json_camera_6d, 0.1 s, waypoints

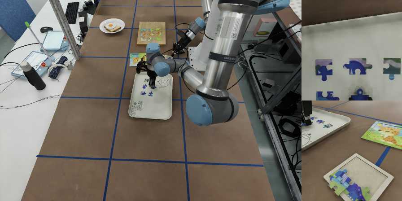R 171 -354 1446, -64 71 29, -53 -69 50, 0. L 14 -101 1254, 1 59 81, 22 -79 57, 27. Camera 984, -1 -59 -81
{"right": {"position": [0.171, -0.354, 1.446], "rotation": [-0.557, -0.169, -0.813, -0.525, -0.687, 0.503], "gripper": 0.000}, "left": {"position": [0.014, -0.101, 1.254], "rotation": [-0.975, -0.176, 0.137, 0.223, -0.788, 0.574], "gripper": 0.027}}

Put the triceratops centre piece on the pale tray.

{"right": {"position": [0.171, -0.354, 1.446], "rotation": [-0.562, -0.159, -0.812, -0.532, -0.681, 0.502], "gripper": 0.000}, "left": {"position": [0.013, -0.093, 1.257], "rotation": [-0.973, -0.182, 0.141, 0.230, -0.791, 0.567], "gripper": 0.040}}
